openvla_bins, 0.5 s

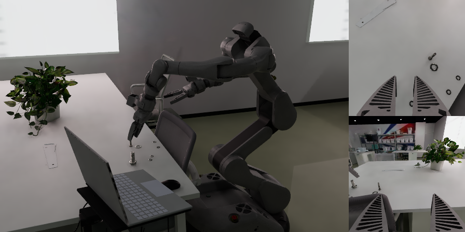R -36 -101 2160, -90 41 -17, -32 -32 89, 119. L -205 102 1781, -36 80 49, 47 -29 83, 46. Camera 829, 0 -94 -34

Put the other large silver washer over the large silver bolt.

128 128 128 128 128 128 252 129 142 213 134 126 138 101
